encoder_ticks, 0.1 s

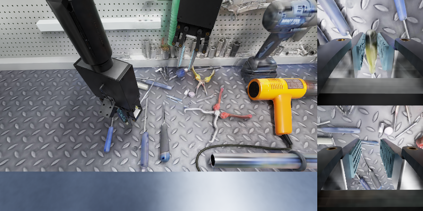R joints 24 114 1 112 118 51, 487 -79 132, -18 11 -98, -37 -93 -4, 27. L joints -36 72 -90 59 -97 -50, 326 88 68, 7 -3 -100, 43 90 0, 18. Torso joints 123. Base. Head 0 55. Camera 112 0 437, 57 1 -82, 0 -100 -1
2327,3343,2059,3319,3396,2634,27,1638,2873,1025,2718,940,1481,18,123,0,0,2048,2047,2674

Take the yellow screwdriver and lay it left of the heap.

2300,3358,2096,3304,3399,2653,28,1651,2865,987,2730,954,1382,0,137,0,0,2048,2048,2673
